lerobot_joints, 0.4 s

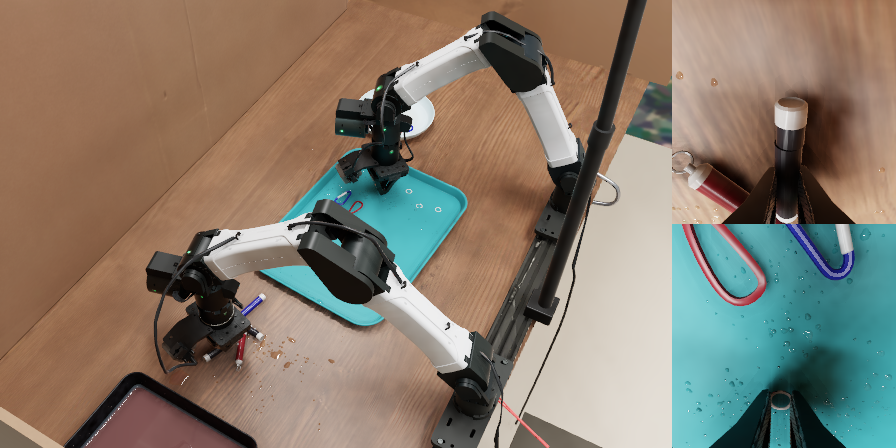R joints 19 120 80 -51 -2 -31, 356 -125 16, -2 2 -100, 76 -65 -3, 12. L joints 14 134 104 -61 0 -59, 430 352 13, -2 -1 -100, 95 -31 -1, 12. Camera -74 849 1120, 32 -57 -76, -87 -49 0
{"right_j1.pos": 18.7, "right_j2.pos": 119.7, "right_j3.pos": 80.2, "right_j4.pos": -51.3, "right_j5.pos": -2.1, "right_j6.pos": -31.1, "right_grip.pos": 13, "left_j1.pos": 13.6, "left_j2.pos": 133.7, "left_j3.pos": 103.7, "left_j4.pos": -60.7, "left_j5.pos": -0.2, "left_j6.pos": -58.8, "left_grip.pos": 13}

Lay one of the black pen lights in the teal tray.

{"right_j1.pos": 19.0, "right_j2.pos": 115.9, "right_j3.pos": 85.3, "right_j4.pos": -56.2, "right_j5.pos": -0.8, "right_j6.pos": -28.1, "right_grip.pos": 7, "left_j1.pos": 13.6, "left_j2.pos": 130.6, "left_j3.pos": 109.4, "left_j4.pos": -66.3, "left_j5.pos": -0.3, "left_j6.pos": -59.3, "left_grip.pos": 7}
